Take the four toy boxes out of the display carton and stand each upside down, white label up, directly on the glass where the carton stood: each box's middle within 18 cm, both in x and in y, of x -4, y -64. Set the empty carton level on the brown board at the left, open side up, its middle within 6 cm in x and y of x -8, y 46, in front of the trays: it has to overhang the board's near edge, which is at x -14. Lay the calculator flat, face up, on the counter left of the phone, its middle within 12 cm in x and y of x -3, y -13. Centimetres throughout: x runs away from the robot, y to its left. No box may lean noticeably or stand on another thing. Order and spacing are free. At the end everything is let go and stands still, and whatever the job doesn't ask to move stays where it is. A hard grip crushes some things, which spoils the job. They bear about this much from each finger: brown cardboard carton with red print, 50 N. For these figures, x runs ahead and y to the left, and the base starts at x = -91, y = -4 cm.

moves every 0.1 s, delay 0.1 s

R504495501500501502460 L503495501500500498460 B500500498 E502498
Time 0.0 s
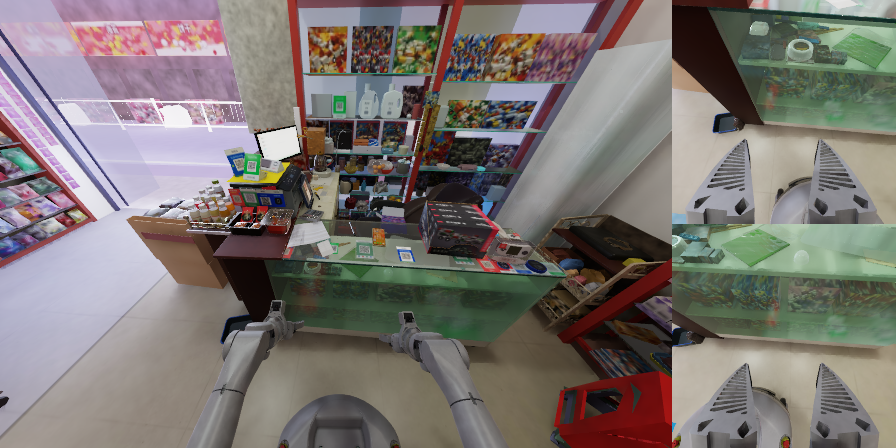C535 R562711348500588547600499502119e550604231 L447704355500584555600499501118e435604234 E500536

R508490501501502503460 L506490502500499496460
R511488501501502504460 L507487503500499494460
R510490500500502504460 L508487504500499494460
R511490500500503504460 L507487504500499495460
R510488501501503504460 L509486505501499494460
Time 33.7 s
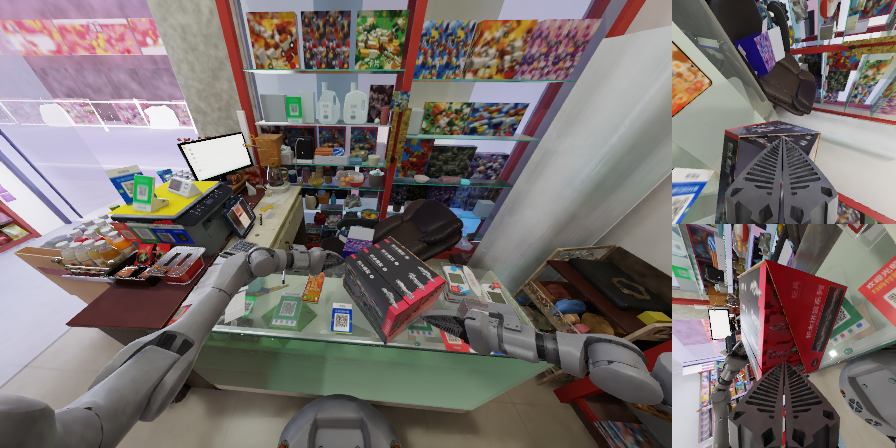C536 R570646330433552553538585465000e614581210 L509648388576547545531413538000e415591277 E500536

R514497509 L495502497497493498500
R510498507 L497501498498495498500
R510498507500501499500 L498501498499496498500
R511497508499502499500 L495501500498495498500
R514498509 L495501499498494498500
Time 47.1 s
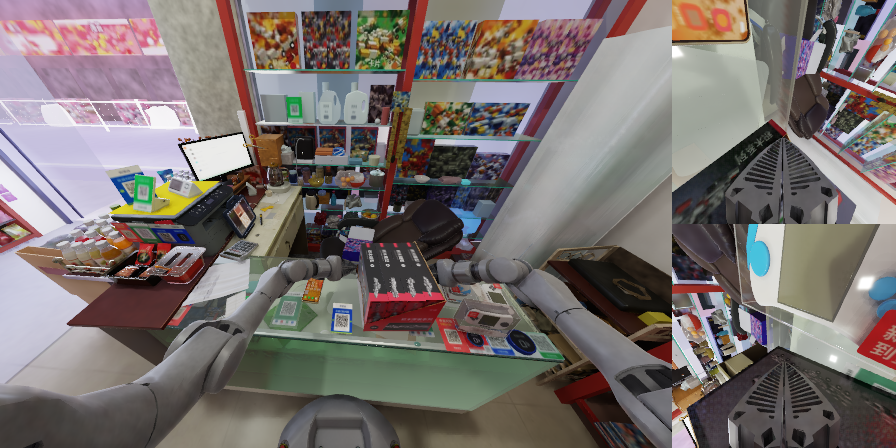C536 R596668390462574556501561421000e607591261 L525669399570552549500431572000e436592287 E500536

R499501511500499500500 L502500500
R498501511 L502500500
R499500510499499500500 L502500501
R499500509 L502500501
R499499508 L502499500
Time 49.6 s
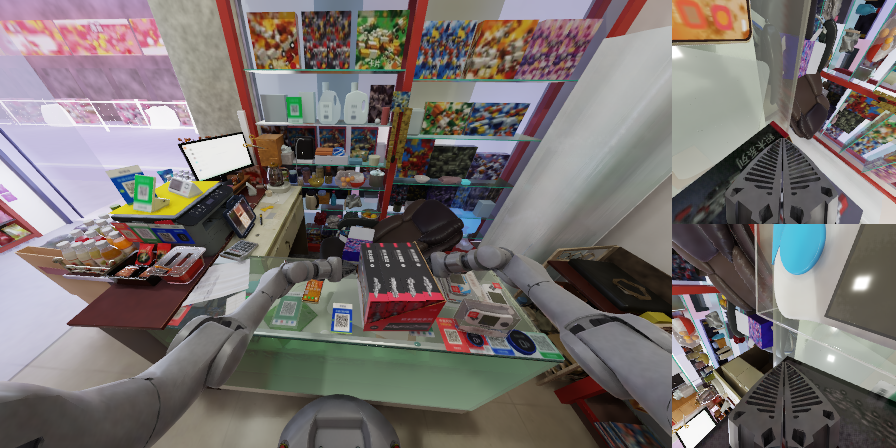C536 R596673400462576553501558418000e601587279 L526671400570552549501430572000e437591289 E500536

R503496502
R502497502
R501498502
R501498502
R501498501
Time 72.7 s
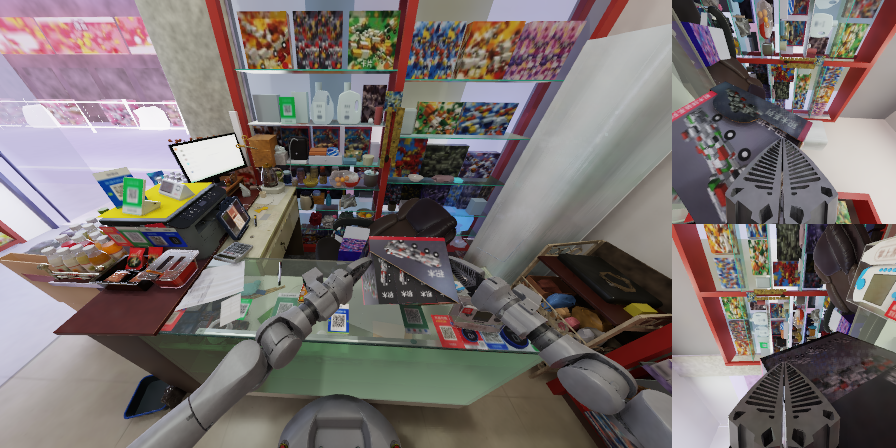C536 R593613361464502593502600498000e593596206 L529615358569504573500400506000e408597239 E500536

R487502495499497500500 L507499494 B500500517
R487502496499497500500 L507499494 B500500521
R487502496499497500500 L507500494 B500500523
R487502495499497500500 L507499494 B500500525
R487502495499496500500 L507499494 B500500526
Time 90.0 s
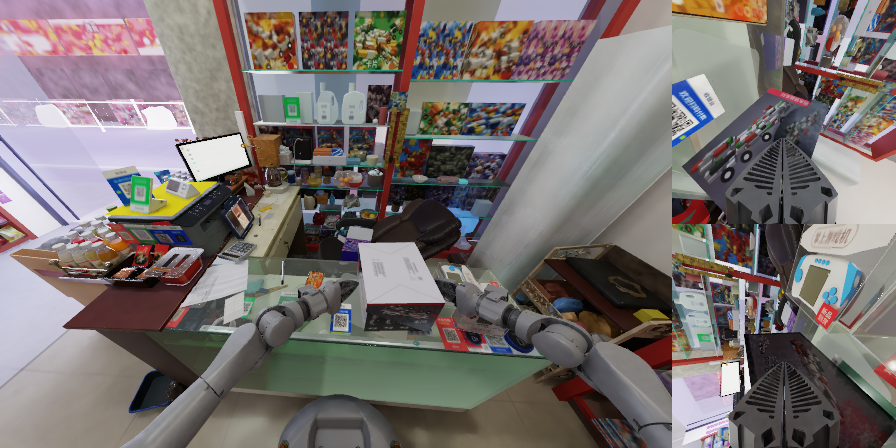C536 R593652368460544580523590462000e599598224 L521651363568537564500413550000e413600243 E500536

R502501502 L496503505e505503499
R502500503 L497502505e505503499
R503500503 L497503504499499501500
R504501503 L496504504
R504501503500500499500 L495503506
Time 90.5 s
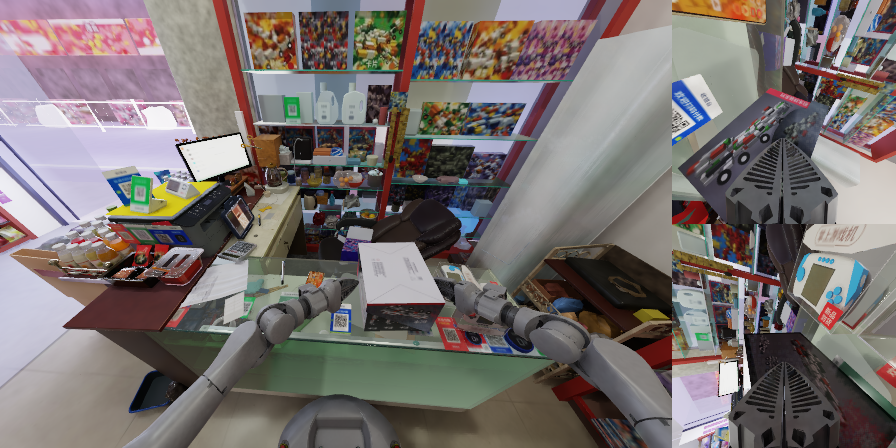C536 R592651369460545580524589461000e600598225 L521651364568537563499414551000e414601243 E500536

R503501503 L495502507
R502500503 L495503507
R502501503 L495503506
R502501503500500498500 L495503506
R502501502 L496503506499498501500
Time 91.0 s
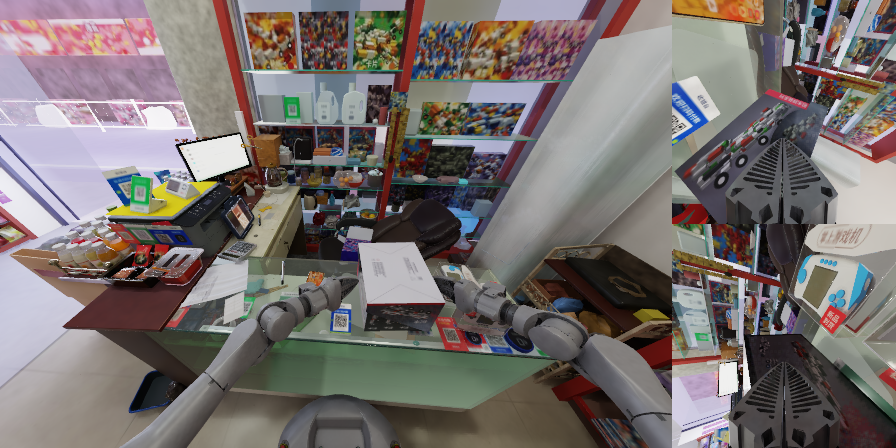C536 R593652370460546580525589462000e600598226 L521651366568537564500414551000e415601244 E500536

R502500502 L496503505
R503501501 L496502503
R503501501 L497502502
R503501501 L496503502
R503501501 L497502502
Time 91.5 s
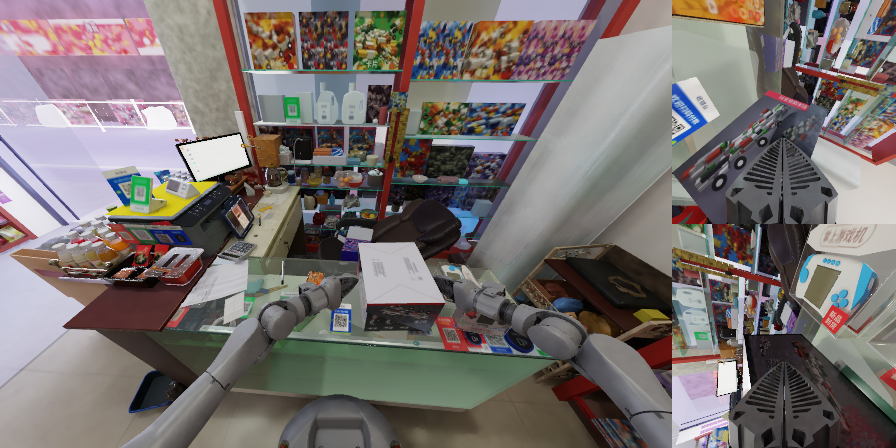C536 R592651371461546580526589462000e600598226 L521651366567538564499414551000e415601244 E500536

R502501500 L497502502
L498502501
hold
hold
hold
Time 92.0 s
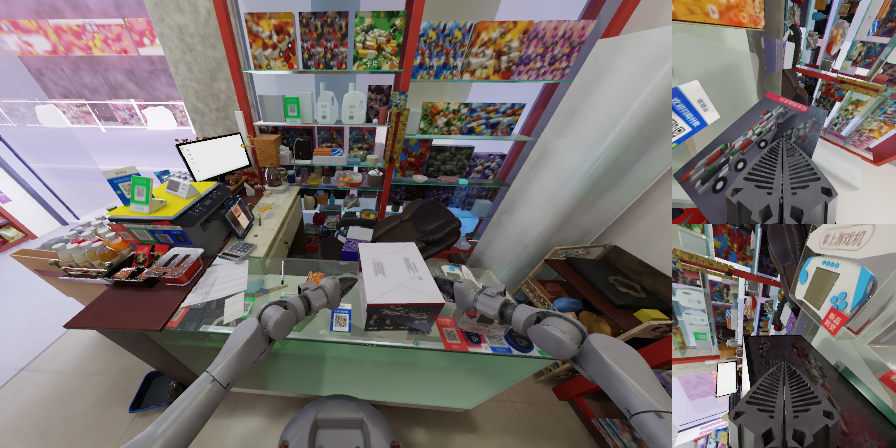C536 R593652371461546580526589462000e600598226 L520652367566538564499414551000e415601244 E500536

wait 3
R497500500 L504500500
R494500500 L507500501
R491501499 L509500501500501501500
R490502498 L509499503
R490502498 L510498503
R490502498 L510498502
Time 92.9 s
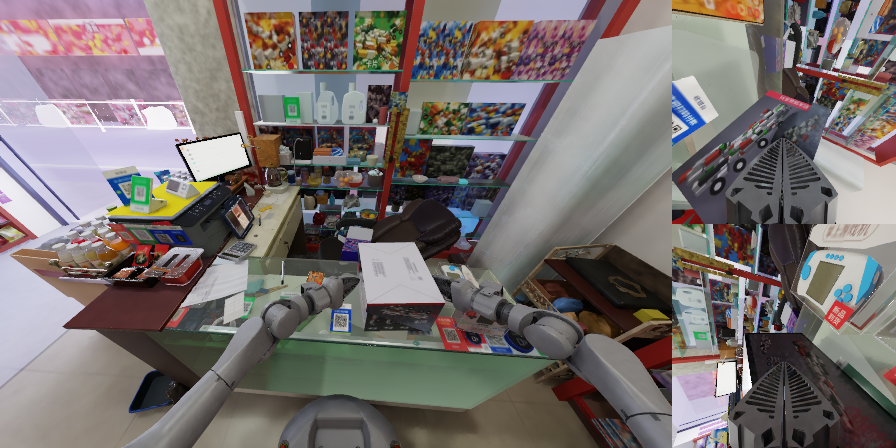C536 R591651371462546580527589462000e599598225 L523652367566539564500414551000e417602245 E500536

R491502498 L506499502
R491502497 L506498500
R491496497 L505492498
R491490497 L505486498
R491485498 L506481498
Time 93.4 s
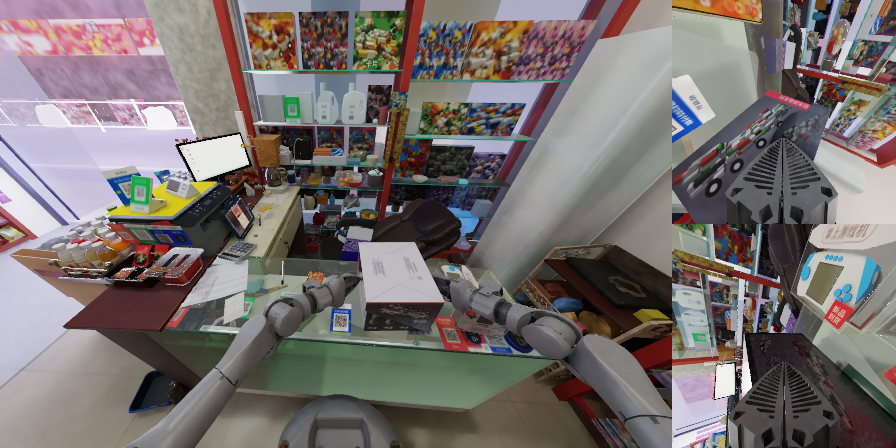C536 R591651371463547580527588461000e598599224 L523651368565540564501414552000e418602246 E500536

R491486499 L506485497
R491486498 L506484497
R491484498 L506482497
R491482499 L506480497
R491482499 L506480496
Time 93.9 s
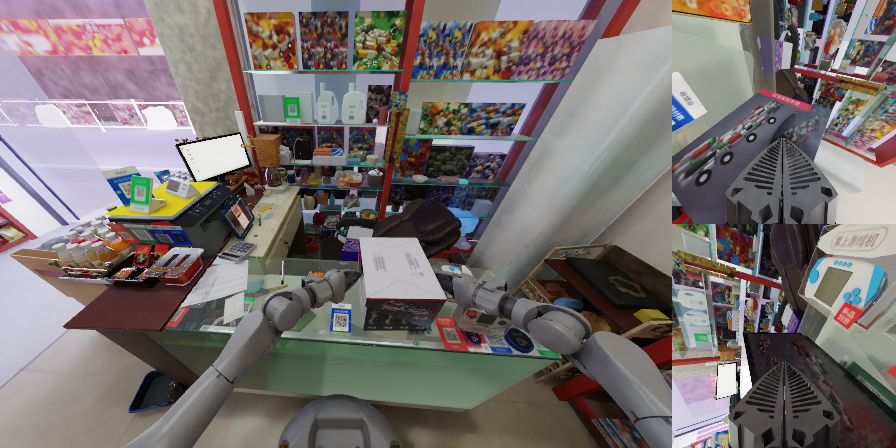C536 R590645371463547580527588461000e599598223 L523645369565540565501414551000e418602245 E500536

R491483499 L506481496
R492483498 L507482496e504502496
R492483498 L507481497e505502496
R492483499 L508480496
R492482499 L507480496
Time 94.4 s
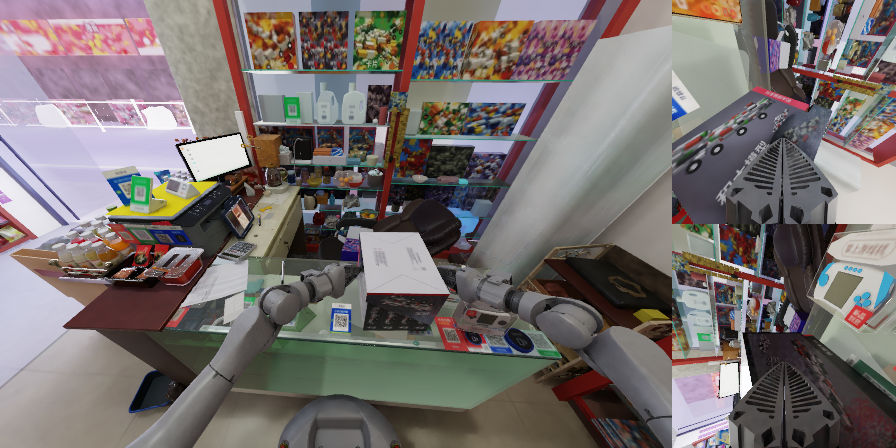C536 R590637371463547580527588461000e600597222 L523638369565540565501414552000e418603244 E500536

R492481499 L507481496
R492485499e498501500 L507484497
R492486499e498502501 L507484497
R491483499 L506481497
R491480500 L506479498
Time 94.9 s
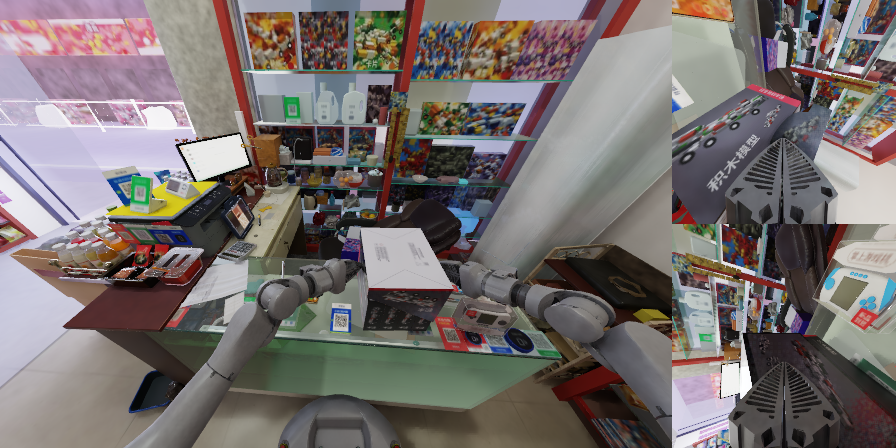C536 R590631370463547580527588460000e601596222 L523632368565540565501414552000e418603244 E500536

R492481500 L507478498
R492482499 L507478497
R492483499 L507480497
R492484499 L507480497
R492483499 L507479497
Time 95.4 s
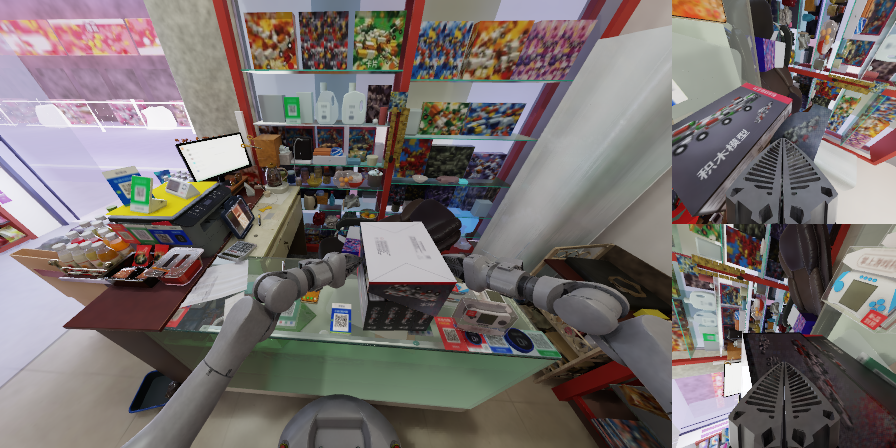C536 R590624371463547580526588461000e602596223 L523625368565540565501414552000e419603244 E500536

R493482499 L507478497
R493482499 L507478498
R492482499 L507478498
R492482499 L507478498
R492488499 L507483497
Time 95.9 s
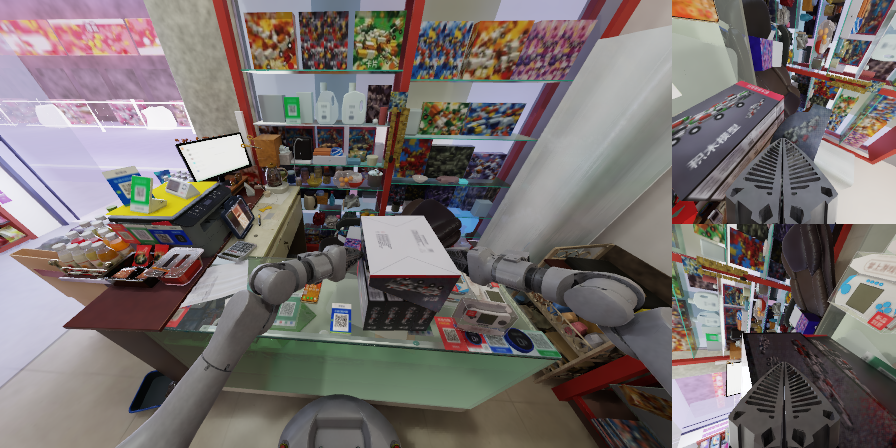C536 R590616371463547580526588461000e604594223 L523617369565540565501414552000e419603246 E500536

R493488499 L507483497e493496509
R493484498 L507481496e491494511
R492481499 L507479497
R492482499 L507480496
R493482499e511490497 L508480496
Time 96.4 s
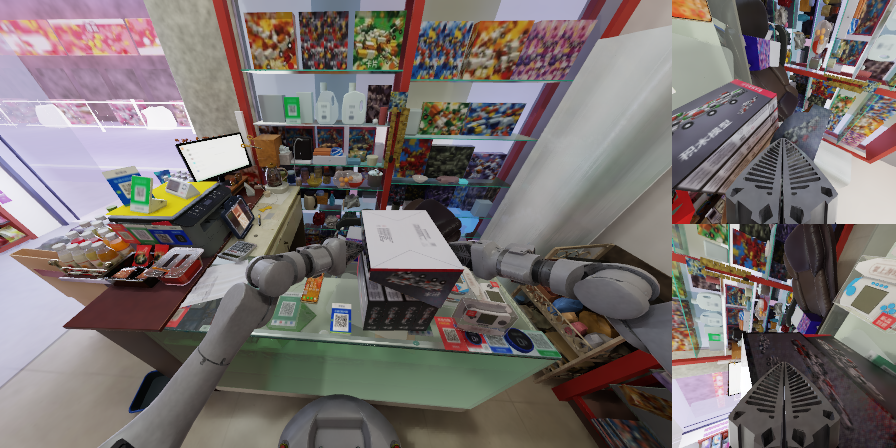C536 R590610371463547580526588461000e606593224 L523611369565540565501414552000e417601249 E500536

R493482499e513488497 L508479496e491494513
R493487499 L508483496e488491514
R492487498 L506484497
R492484498 L507482496
R493482499e511489498 L507480495
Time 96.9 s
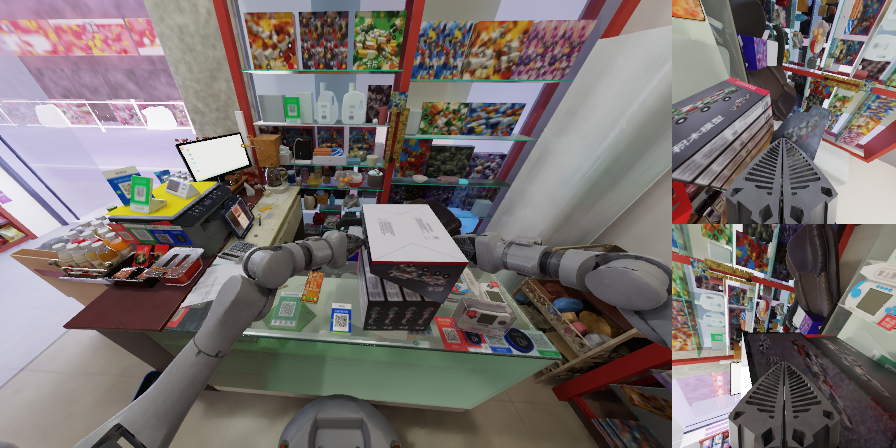C536 R590604371463547580526588461000e610589223 L523604369565540565501414552000e414599253 E500536

R493482499e513486497 L507479496e489490516
R492484498 L507479496e486487518
R491484498 L506480497
R492485499 L506483496
R493490499e507492498 L507490495e493493510
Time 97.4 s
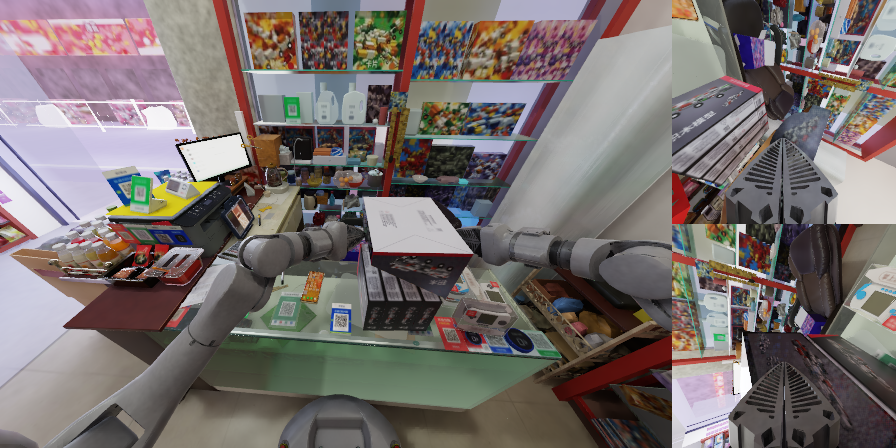C536 R590596371463547580526588461000e615585223 L523596369565539565500414551000e411596259 E500536

R493494499e505493497 L508494495e493493507
R492498498 L506497495
R492497499 L507496495
R492497499 L507497495
R492497499 L507497495
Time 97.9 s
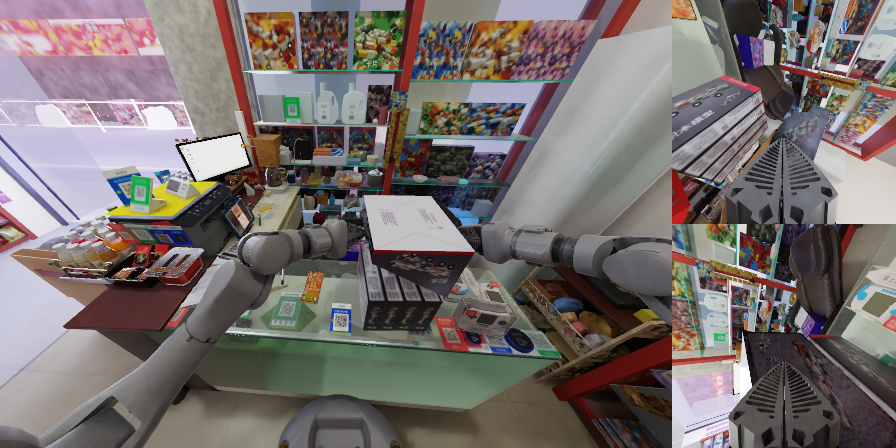C536 R590595371463547580527588461000e616583223 L523595369565539565500414551000e409594261 E500536

R492497499 L507497495
R493497499 L507497495
R493497499 L507497495
R492497499 L507497494
R492497499 L507497494
R492497499 L507497495
R492497499 L507498495
R492497498 L507498495
R493497498 L506498495
R493497499 L506498495
R493497499 L506498495e493493505
R493497499 L506498495e493493505
R493497499 L505497495
R493497499 L506497496
R493497499 L506497496
R493497499 L506497496
R493497499 L506498495
R493497499 L506498495
R493497498 L506498495
R493497498 L506498495
R493497499 L506498495
R493497499 L506498495
R493497498 L506498495
R493497498 L506498495 B500505501
R493497499 L506498495 B501510501
R493498499 L506498495 B501515501
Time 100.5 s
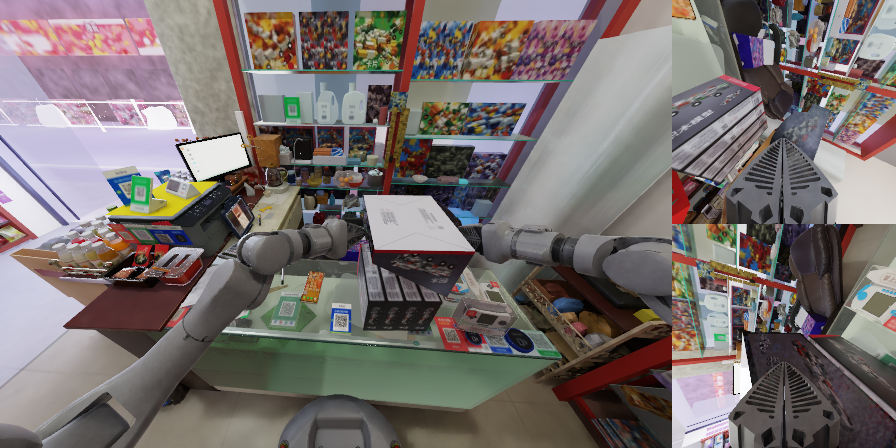C536 R590595371463547580526588461000e616583223 L523595369565539565500414551000e407593262 E500536

R493497498 L506498495 B501519500
R493497498 L506498495 B501521500
R493498499 L506498495 B502522500
R493498499 L506499495 B502522500
R493498498 L506499495 B502522500
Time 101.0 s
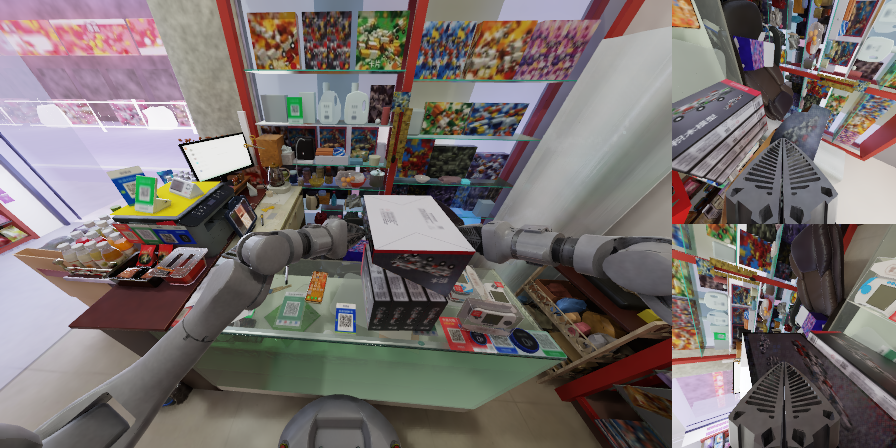C536 R589598368464547580526588460000e614586220 L521598366566539565501414551000e405596260 E500536

R493498498 L506498495 B503522500
R493498499 L506498495 B503522501
R493497499 L506498495 B503522501
R493497498 L506499495 B503522500
R493498498 L506499495 B503522500
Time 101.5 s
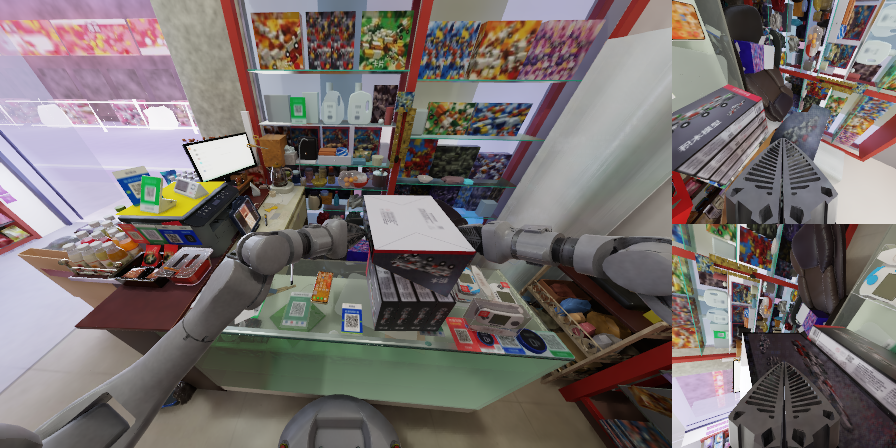C536 R585595371463547580526588461000e611584224 L517595369565539565500414551000e402593262 E500536

R493498499 L506498495 B503522500
R493497499 L506498495 B503522500
R493497499 L506499495 B503522501
R493498498 L506499495 B503522500
R493498498 L506498495 B502522500
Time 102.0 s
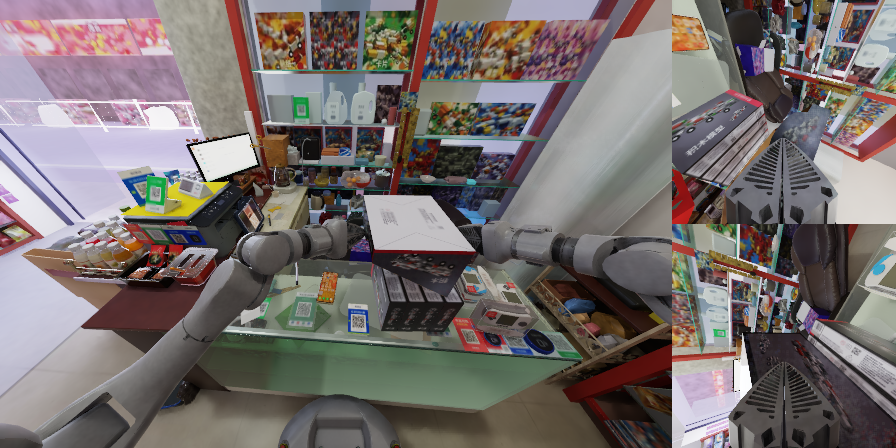C536 R589596371463547580526588461000e615584223 L522595369565539565500414551000e406593262 E500536

R493497499 L506498495 B502522501
R493497499 L506499495 B502522500
R493498499 L506499495 B503522500
R493498498 L506498495 B503522500
R493497498 L506498495 B503522500
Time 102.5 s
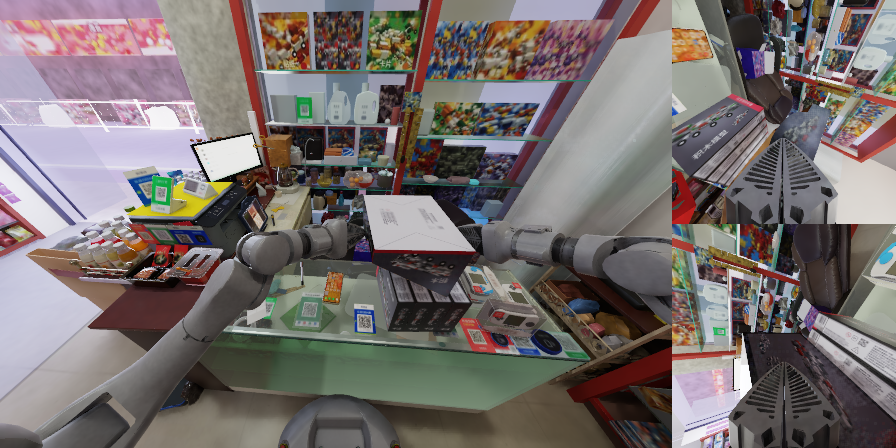C536 R591595369465547581525588460000e614583221 L523595368566539564501414551000e406593263 E500536

R493497499 L506499495 B503522501
R493498499 L506499495 B503522501
R493498499 L506498495 B503522500
R493497499 L506498495 B503522500
R493497498 L506498495 B503522500
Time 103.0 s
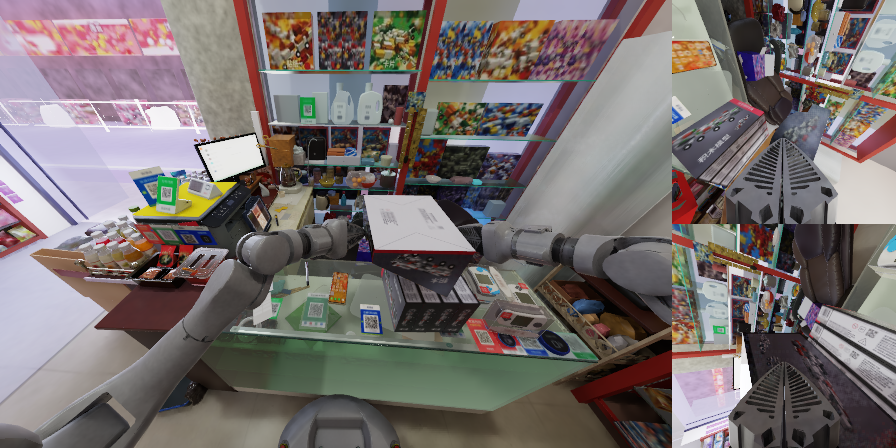C536 R589597363464547580526588460000e614585215 L522597362566539565501414551000e405595256 E500536

R493498498 L506499495 B503522501
R493498499 L506499495 B503522500
R493497499 L506498495 B503522500
R493497499 L506498495 B503522501
R493498498 L506499495 B503522501
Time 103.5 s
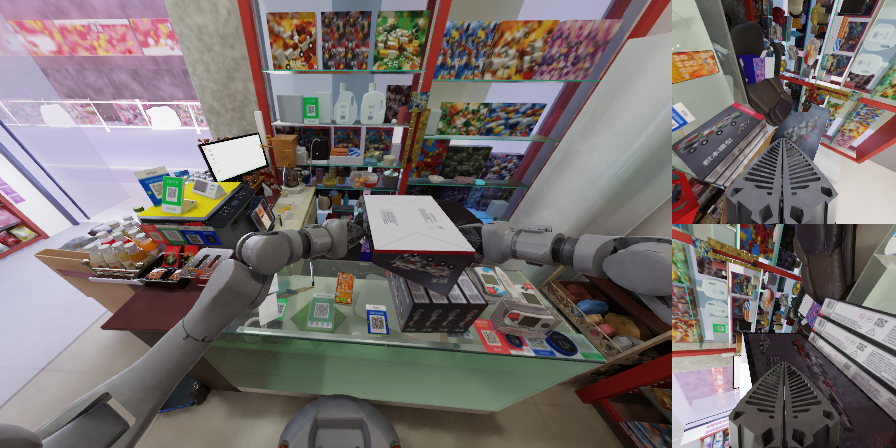C536 R590596370463547580526588460000e615584223 L522596369565539565501414551000e406594262 E500536

R493498498 L506499495 B502522500
R493497499 L506498495 B502522500
R493497499 L506498495 B502522500
R493498498 L506499495 B503522500
R493498498 L506499495 B503522500
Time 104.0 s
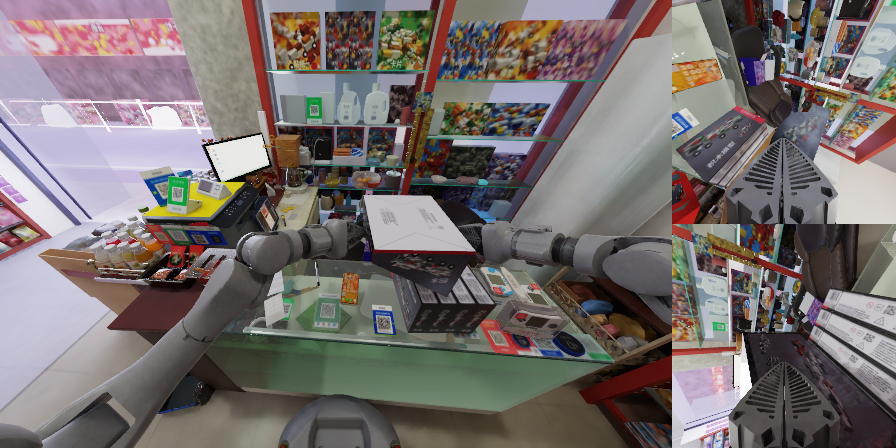C536 R591597370463547580526588460000e616585223 L523596369565539565500414551000e407594262 E500536

R493497499 L506498495 B503522500
R493497499 L506498495 B503522501
R493498499 L506499495 B503522500
R493498499 L506499495 B503522500
R493497498 L506498495 B503522501
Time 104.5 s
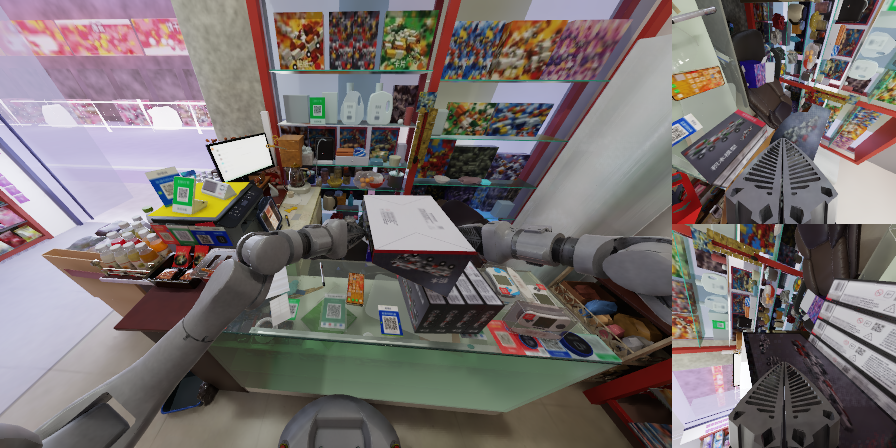C536 R591597369463547580526588461000e617586221 L523597367565539565500414551000e408595260 E500536

R493497498 L506498495 B503522500
R493498499 L506499495 B503522500
R493498499 L506498495 B503521501
R493497499 L506498496 B503521501
R493497498 L506499495 B503521500
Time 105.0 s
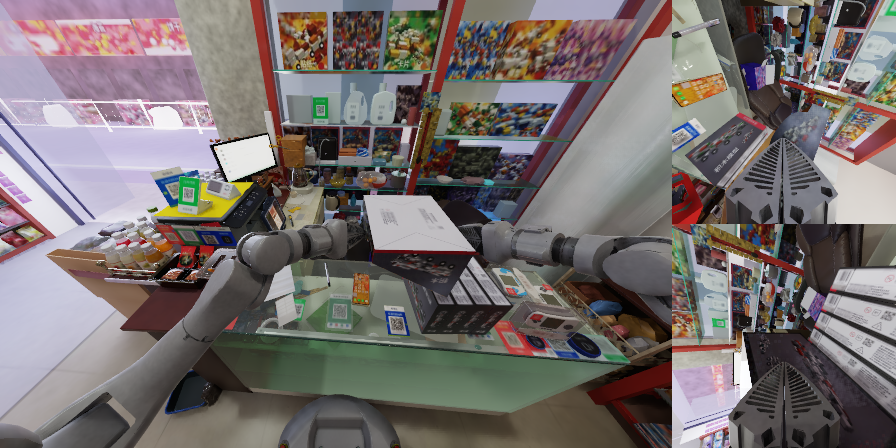C536 R588591373464547580526588460000e613580225 L520591372566539565501414551000e404589265 E500536

R493498498 L506499495 B503522500
R493498499 L506498495 B502522500
R493497499 L506498495 B502522500
R493497499 L506499495 B502522500
R493498498 L506499495 B503522501
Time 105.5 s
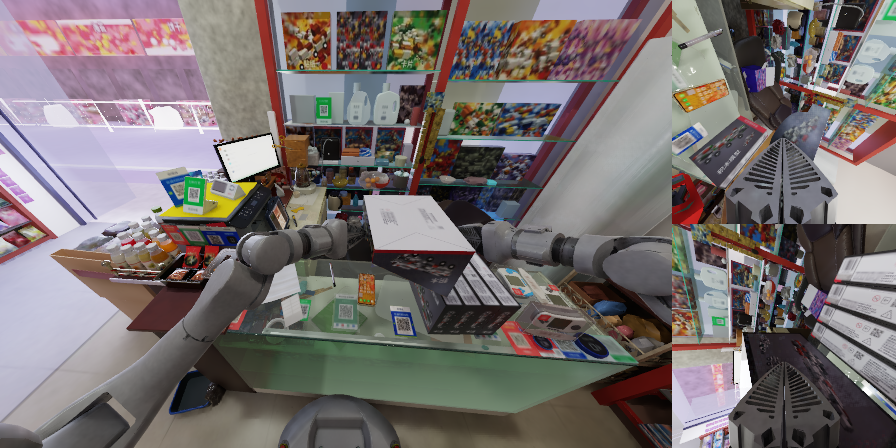C535 R589593370464547581526588460000e613582222 L522593369566539564501414551000e404591263 E500536

R493498498 L506499495 B503522501
R493497499 L506498495 B503522500
R493497499 L506498495 B503522500
R493498499 L506499495 B503522500
R493498499 L506499495 B503522500
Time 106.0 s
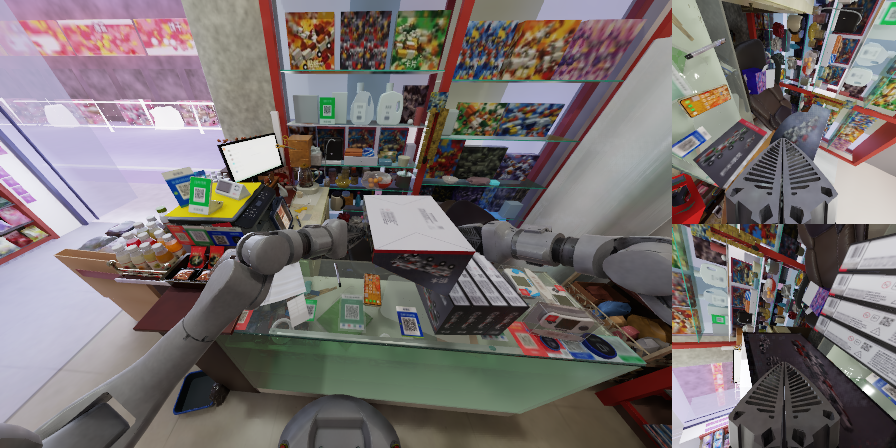C535 R592597367463547580526588461000e618585219 L525596365565539565500414551000e409594258 E500536

R493497498 L506498495 B503522500
R493497498 L506498495 B503522501
R493498499 L506499495 B503522501
R493498499 L506499495 B503522501
R493497499 L506499495 B503522500
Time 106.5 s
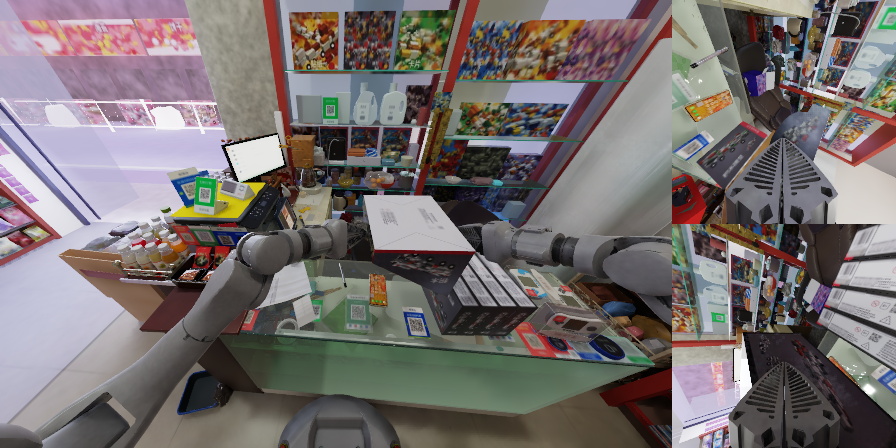C535 R591593371463547580526588461000e617581224 L523592370565539565500414551000e408590263 E500536

R493497498 L506498495 B503522500
R493498499 L506498495 B503522500
R493498499 L506499495 B503522500
R493497498 L506499495 B502522500
R493497498 L506498495 B502522500
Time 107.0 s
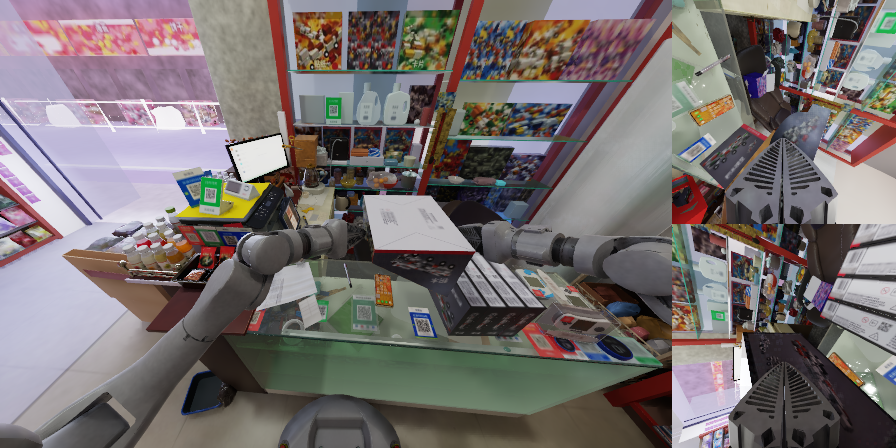C536 R593595370463547580526588460000e618583222 L525594369565539565501414551000e409592262 E500536

R493498499 L506498495 B502522501
R493498499 L506499495 B503522500
R493497499 L506499495 B503522500
R493497498 L506498495 B503522501
R493498498 L506498495 B503522501
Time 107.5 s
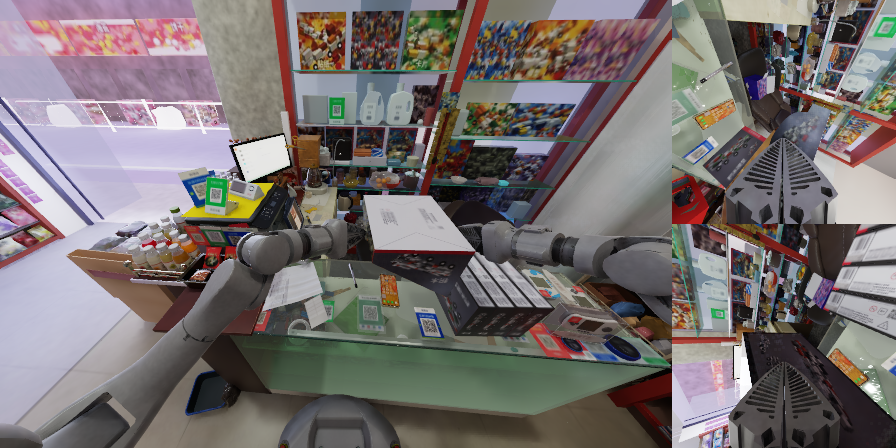C536 R590594370464547580526588460000e615582222 L523594369566539565501414551000e406592263 E500536

R493498499 L506499495 B503522500
R493497499 L506499495 B503522500
R493497499 L506499495 B503522500
R493498498 L506499495 B503522500
R493498498 L506498495 B503522500
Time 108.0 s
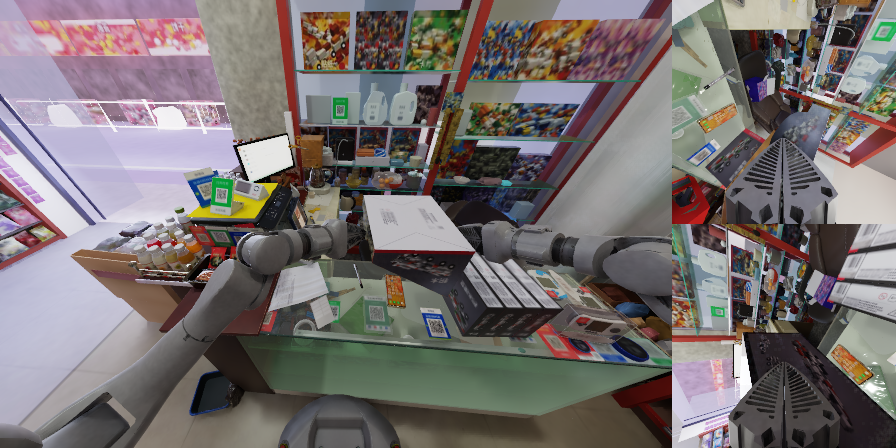C536 R589597370463547580526588461000e616585222 L522597368565539565500414551000e406595260 E500536

R493497499 L506498495 B503522501
R493497499 L506499495 B503522501
R493498498 L506499495 B503522500
R493498499 L506499495 B503522500
R493497499 L506498495 B503522500
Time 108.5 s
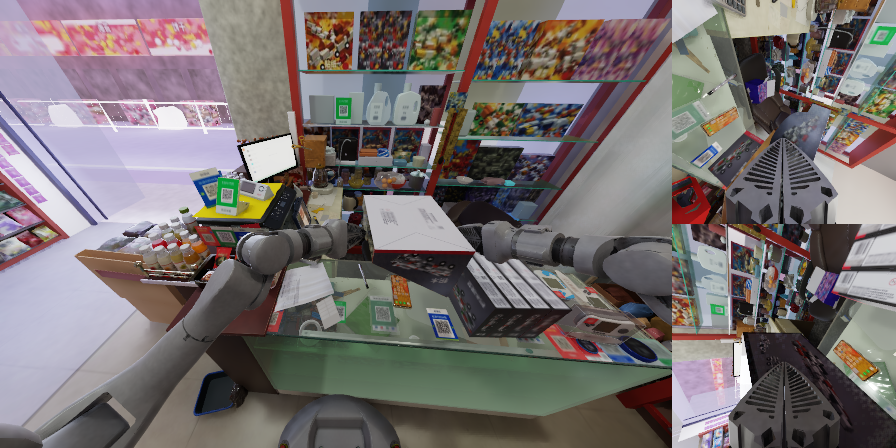C536 R588595370463547580526588460000e613584222 L520595369565539565500414551000e404593262 E500536

R493498499 L506498495 B502522500
R493498498 L506499495 B502522501
R493498499 L506499495 B502522501
R493497499 L506498495 B503522500
R493497498 L506498495 B503522500
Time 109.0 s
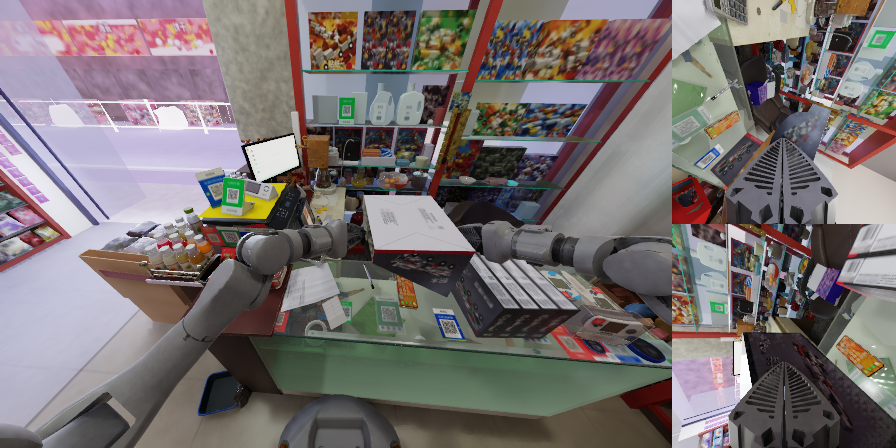C536 R591596369463547580526588461000e617584222 L523595368565539565500414551000e408593260 E500536

R493498498 L506499495 B503522500
R493498499 L506499495 B503522500
R493497499 L506498495 B503522501
R493497498 L506498495 B503522500
R493498498 L506499495 B503522500
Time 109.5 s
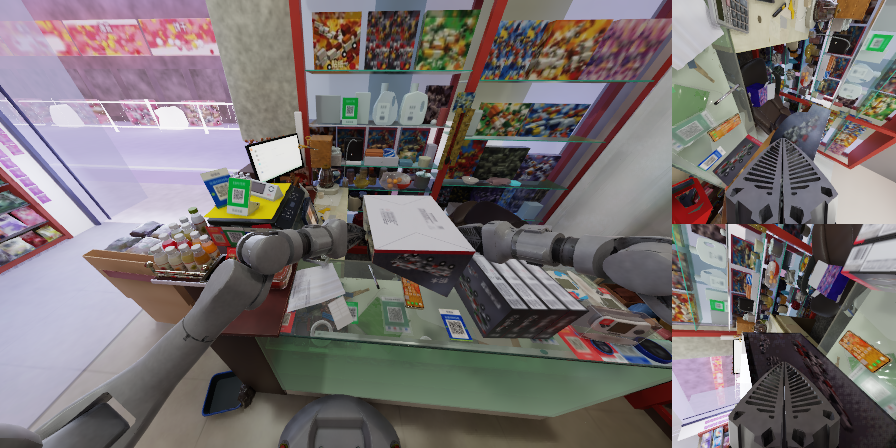C535 R589596370464547581526588460000e613584223 L521596369566539564501414551000e405594264 E500536

R493498499 L506499495 B503522501
R493497499 L506498495 B503522500
R493497499 L506498495 B503522500
R493498498 L506499495 B503522500
R493498498 L506499495 B503522500
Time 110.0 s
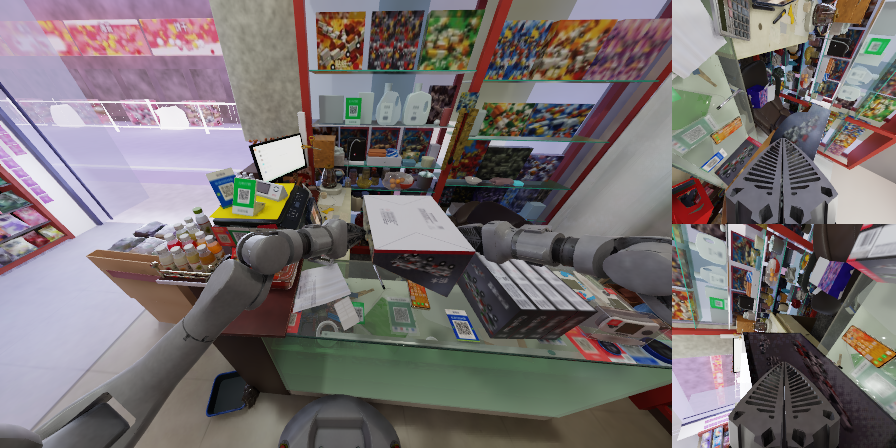C536 R590597366463547580526588461000e616585219 L522596364565539565500414551000e407594257 E500536

R493497499 L506498495 B503522500
R493498499 L506498495 B503522501
R493498498 L506499495 B502522501
R493498499 L506499495 B502522501
R493497499 L506498495 B502522500
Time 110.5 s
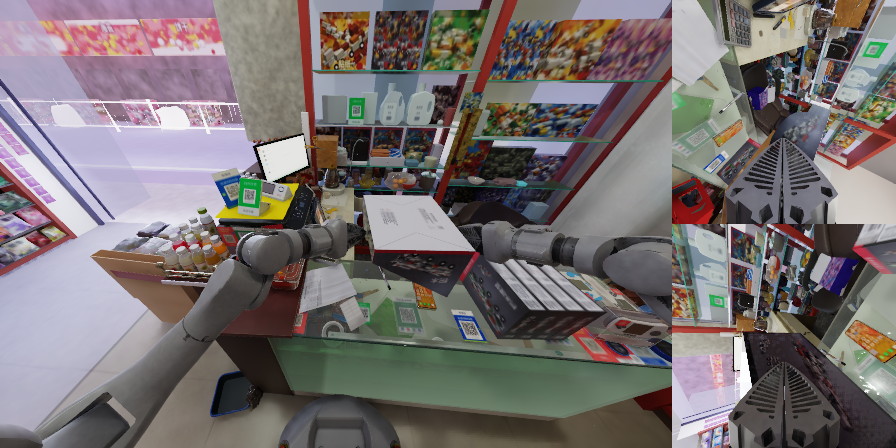C535 R592597373463547580526588461000e618585225 L525596371565539565500414551000e409594264 E500536

R493498499 L506498495 B503522500
R493498498 L506499495 B503522500
R493498498 L506499495 B503522500
R493497499 L506498495 B503522501
R493497499 L506498495 B503522500
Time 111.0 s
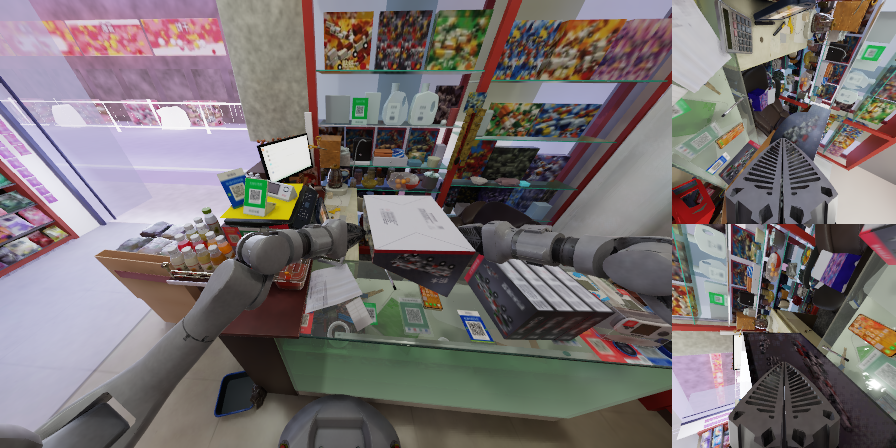C536 R589595370463547580526588460000e614584222 L521595368565539565501414551000e405593262 E500536

R493498498 L506499495 B503522500
R493498498 L506499495 B503521500
R493498499 L506498495 B503521501
R493497499 L506498495 B503521501
R493497499 L506499495 B503522500
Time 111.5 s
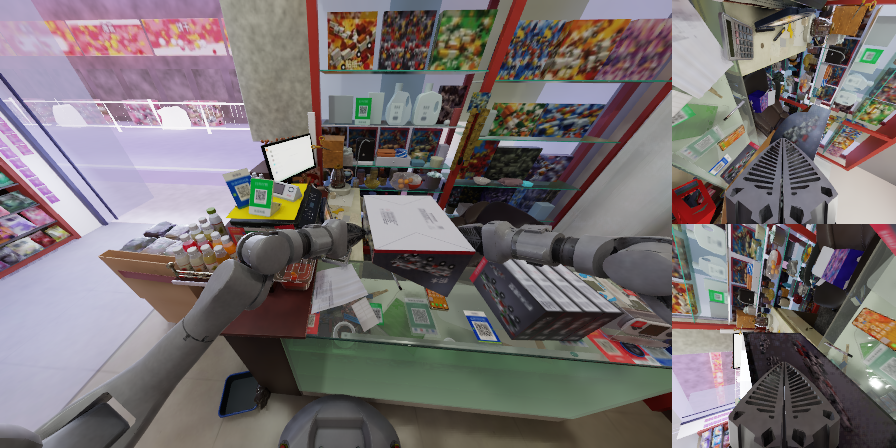C536 R589596370463547580526588461000e615585223 L522596368565539565500414551000e406594261 E500536

R493498498 L506499495 B503522500
R493498498 L506498495 B503522500
R493497499 L506498495 B503522500
R493497499 L506499495 B502522501
R493498499 L506499495 B502522501
